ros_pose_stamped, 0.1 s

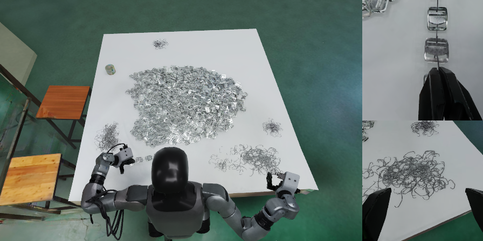R 81 -442 167, 78 -25 -58, -34 -94 -4, 82. L 208 223 28, 19 -61 -77, -94 -33 3, 1. Camera -121 -19 1038, 49 -1 -87, -2 -100 0
right_pose: {position: {x: 0.0812, y: -0.4424, z: 0.1673}, orientation: {x: 0.873, y: -0.163, z: 0.456, w: 0.060}}
right_gripper: {position: 0.0818}
left_pose: {position: {x: 0.2082, y: 0.2234, z: 0.0283}, orientation: {x: 0.771, y: -0.538, z: 0.270, w: 0.206}}
left_gripper: {position: 0.0011}

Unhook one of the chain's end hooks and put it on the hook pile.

left_pose: {position: {x: 0.2109, y: 0.2258, z: 0.0330}, orientation: {x: 0.767, y: -0.539, z: 0.282, w: 0.205}}
left_gripper: {position: 0.0000}
